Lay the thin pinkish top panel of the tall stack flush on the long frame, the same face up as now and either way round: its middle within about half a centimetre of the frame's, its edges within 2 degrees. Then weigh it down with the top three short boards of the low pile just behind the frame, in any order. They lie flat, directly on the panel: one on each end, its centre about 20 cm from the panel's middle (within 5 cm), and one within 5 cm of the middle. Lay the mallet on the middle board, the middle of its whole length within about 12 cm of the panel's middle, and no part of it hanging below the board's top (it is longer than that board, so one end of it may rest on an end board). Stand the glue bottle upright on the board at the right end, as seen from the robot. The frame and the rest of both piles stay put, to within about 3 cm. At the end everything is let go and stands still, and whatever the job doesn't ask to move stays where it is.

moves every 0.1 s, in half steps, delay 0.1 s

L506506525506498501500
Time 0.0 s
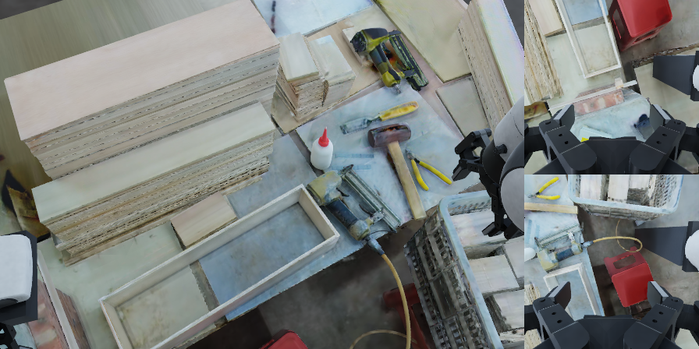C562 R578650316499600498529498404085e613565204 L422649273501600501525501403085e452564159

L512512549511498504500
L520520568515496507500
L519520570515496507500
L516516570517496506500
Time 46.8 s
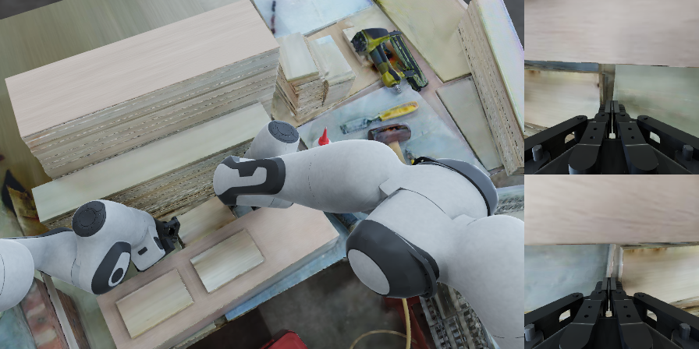C562 R479766368464593492424466445001e552632301 L442766343526594522420534450001e400626260

R491500495 L508500507
R488500493 L512502507
R491502492 L512502507
R488502493 L511502509
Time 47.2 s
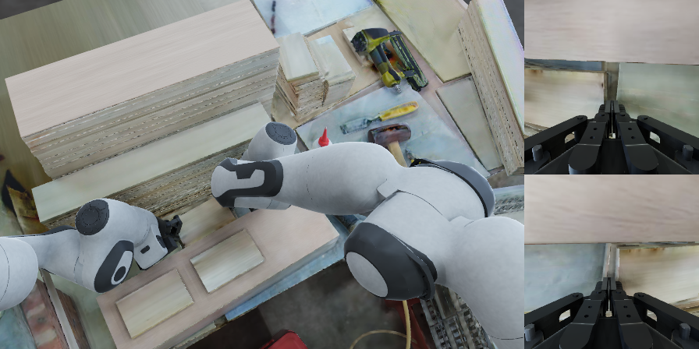C562 R478766367464593493424466445001e551633301 L443766344526594522420534450001e401627260

R489500491 L512500507
R489498491 L510500506
R490494489 L511494504
R491490488 L512490503
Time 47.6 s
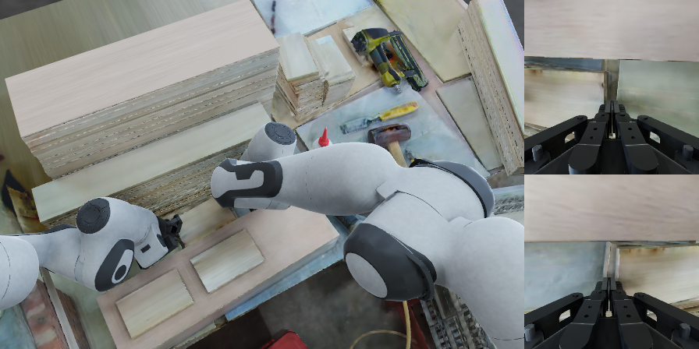C562 R478766367464593493424467445001e551632301 L443766344526594522420533450001e401626261

R493476484 L514476499
R494464482 L515464498
R493430484 L514430499
R492406486 L513404501
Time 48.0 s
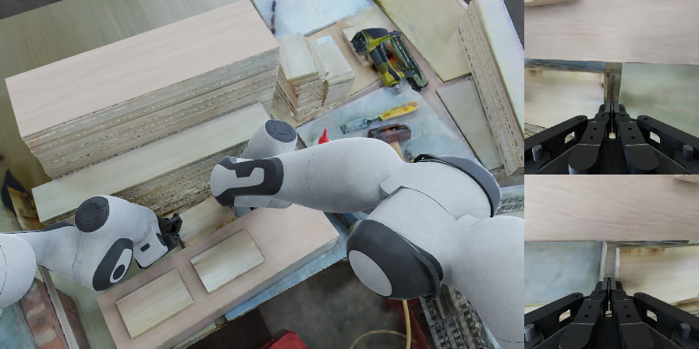C562 R478759367465593494424467445001e552625300 L443759344525594522420533450001e401620259

R494404482 L515402498
R497424477 L519418493
R495470481 L519464495
R492494486 L513490501
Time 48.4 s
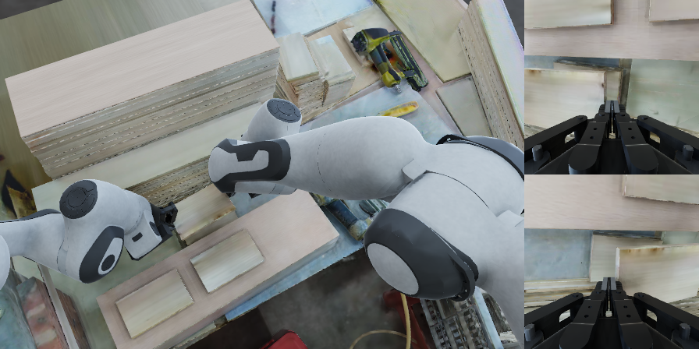C562 R479743366464593493424467445001e553613298 L444743342525594522420533450001e400609254

R490504489 L513502506
R491500492 L512498507
R490498494 L511496509
R489498491 L512496507
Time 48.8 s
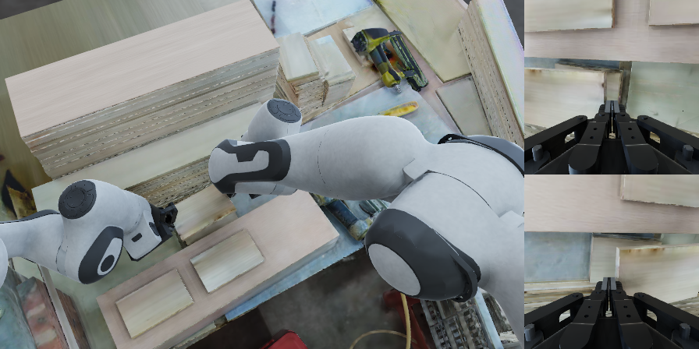C562 R479744366465593493424467445001e554612298 L444744342525594522420533450001e401608254

R489498491 L513496506
R489498491 L513496506
R489498491 L513496506
R489498491 L513496506
R489498491 L513496506
R489498491 L513496506
R489498491 L513496506
R513498489 L535496505
R536498487 L559496503
R559496484 L580496499
R561494481 L582494500
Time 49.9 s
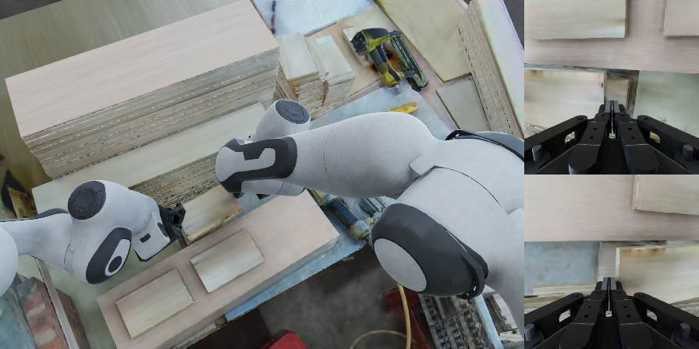C562 R488744365465593493423467445001e556609298 L452744342526594521420533450001e405607256

R546494481 L567494498
R546496481 L566496500503502499499
R551496482 L570496500
R550494483 L570496500
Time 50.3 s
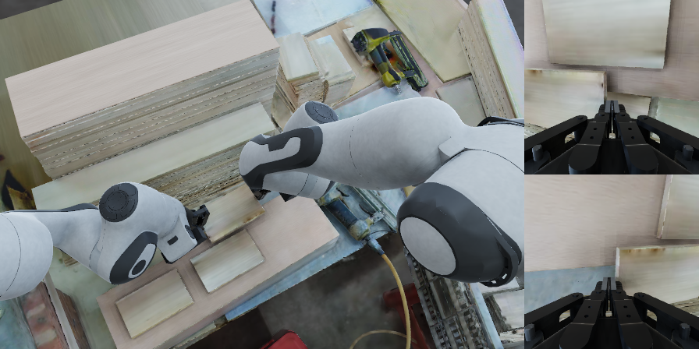C562 R501744364465593493423467445001e563603300 L465744341526594522420533451001e414606260

R550494483 L571496498
R550494483 L570496500
R549496481 L568498499
R553496483497502501499 L572496501
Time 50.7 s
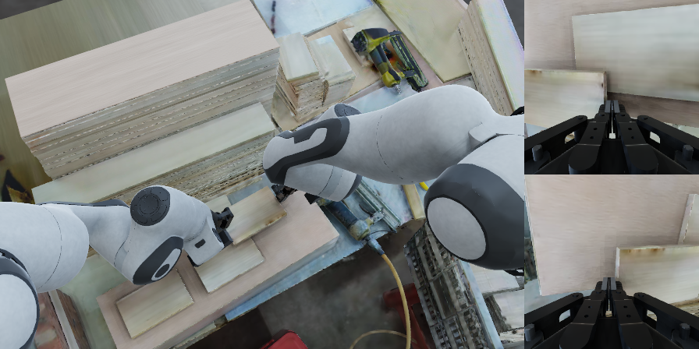C562 R514744362465593493423467445001e569599301 L479744339526594521419533451001e424605263

R550494483 L570494500
R545496483 L567496501
R550496483 L570496500501502498499
R551496484 L572496501
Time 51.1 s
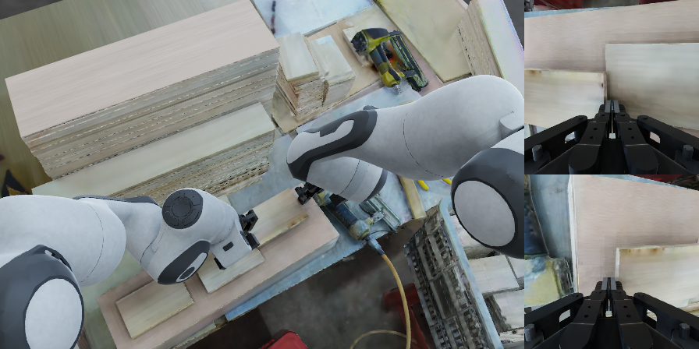C562 R527744361465594493423467446001e575595302 L491744338526594521419533451001e434605265

R543496484 L563496501
R527504486 L549508504
R514514488 L534516506
R502516489 L523516505
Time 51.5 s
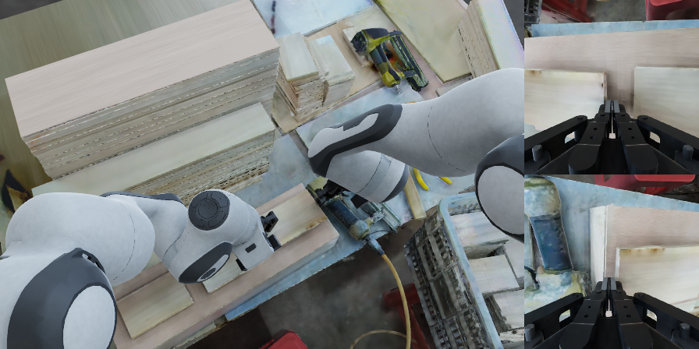C562 R536744360465594493423467446001e580594303 L500745337526594521419533452001e440605266

R495512490 L517508506
R487504494 L508500507
R488502493 L506498506
R496504495 L503498502
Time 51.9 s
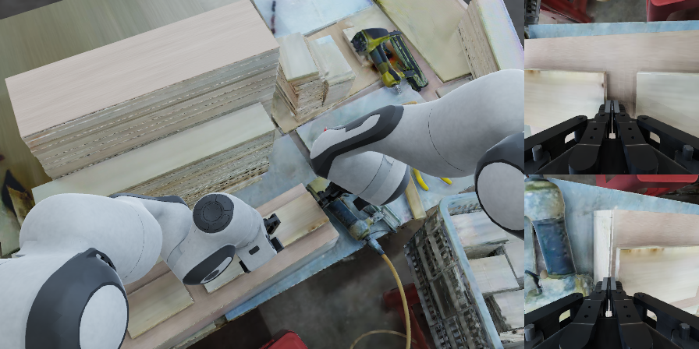C562 R536746360465593493423467446001e580595304 L500747337526594521419533451001e441607267

R499502497 L500498500
R504500500 L497496498
R508498502 L493494496
R507488504 L494484494
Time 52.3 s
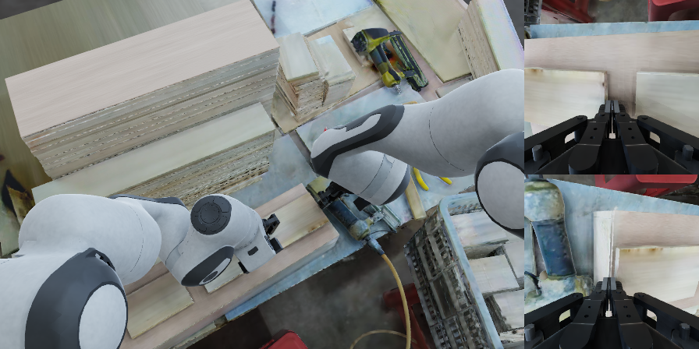C562 R537746360465593493423467446001e581594303 L500746337527594522419534452001e441606266

R503478502 L496476495
R503450499 L498452496
R507432497 L496436495
R505414496 L493416496
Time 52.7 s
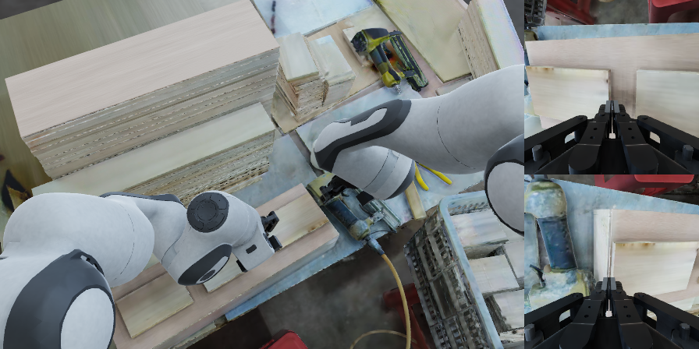C562 R537737361464593493423466446001e582589300 L500738337527594522419534452001e438600263

R503412495 L497410493
R504450493 L499448495
R506488494 L499488495
R507512497 L502512497
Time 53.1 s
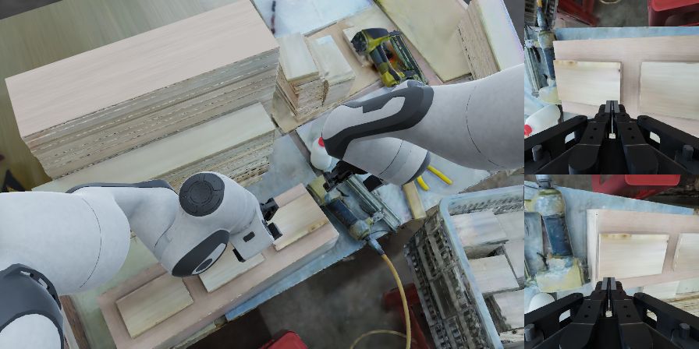C562 R537725360464593492423466446001e583581293 L499726336526594522419534452001e434592258

R502506501 L503506499
R499496502
hold
R504502498
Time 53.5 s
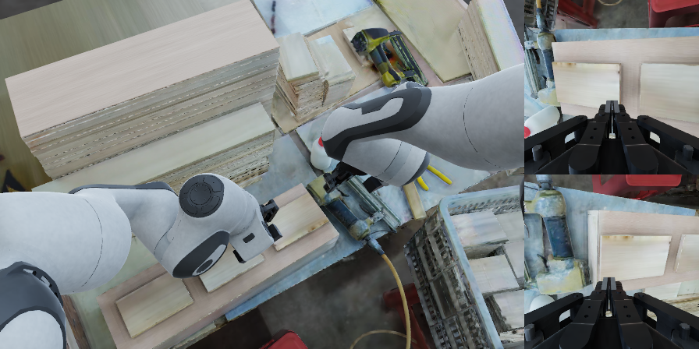C562 R538726361464593492423466446001e583582293 L499726336527594522419534452001e434593258

hold
hold
hold
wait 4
R517498515507486500540 L481490496500500500540
